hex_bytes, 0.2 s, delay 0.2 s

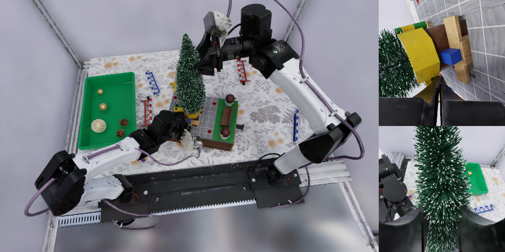R -8 462 441, -99 12 -9, -11 -14 98, 33. L -45 739 430, 57 52 64, -35 85 -38, 0. Camera 881, -2 89 46, 100 2 0

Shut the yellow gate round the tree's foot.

800800800800800800FFF800800800800800800FFF
